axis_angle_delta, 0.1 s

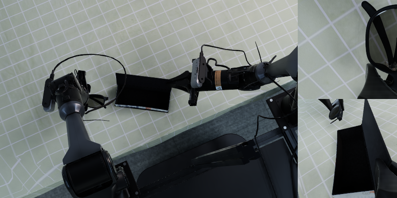R 197 26 80, 39 84 -38, 83 -50 -24, 2. L 261 284 54, 5 -5 -100, 86 -51 7, 27. Camera -15 187 1172, 17 -7 -98, -40 -92 0

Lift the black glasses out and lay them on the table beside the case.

right position: -0.5 -0.1 -0.1; rotation: -0.63 -0.77 -0.02 5.3; gripper: 0.0
left position: 0.2 0.1 -2.3; rotation: 0.18 -0.97 0.16 0.9; gripper: 2.2
